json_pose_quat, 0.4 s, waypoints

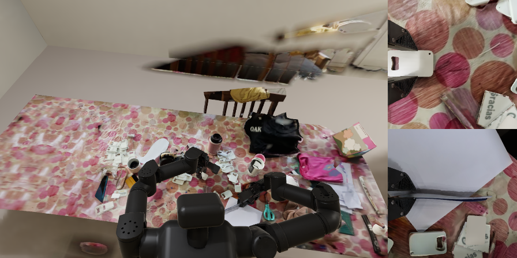R 268 -284 24, -16 31 -94, 89 46 0, 10. L 456 -60 12, -7 -11 -99, -84 55 0, 42. Camera -97 33 1333, 57 -3 -82, 0 -100 3
{"right": {"position": [0.268, -0.284, 0.024], "rotation": [0.150, -0.514, -0.840, -0.090], "gripper": 0.010}, "left": {"position": [0.456, -0.060, 0.012], "rotation": [0.056, 0.475, -0.877, 0.031], "gripper": 0.042}}

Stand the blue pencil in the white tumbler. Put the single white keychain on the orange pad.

{"right": {"position": [0.304, -0.304, 0.144], "rotation": [-0.005, -0.482, -0.876, -0.031], "gripper": 0.000}, "left": {"position": [0.437, 0.029, 0.072], "rotation": [0.051, 0.605, -0.793, 0.039], "gripper": 0.029}}
